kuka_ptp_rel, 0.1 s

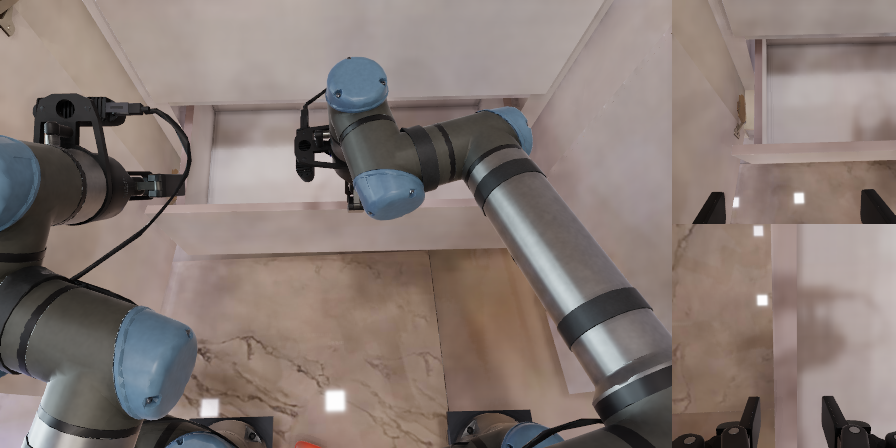R joints 105 -87 103 -106 -92 -75, 450 3 399, 3 0 -100, 100 -1 3, 44. L joints 71 -126 111 -101 -81 -17, 373 302 596, 47 -2 -88, -2 -100 1, 88. Camera 67 40 1170, 39 0 -92, -3 -100 -1

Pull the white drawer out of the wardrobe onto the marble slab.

R: PTP_REL {A1 -0.01, A2 0.19, A3 0.68, A4 -0.88, A5 0.00, A6 -0.01}
R: GRIP(44.3)
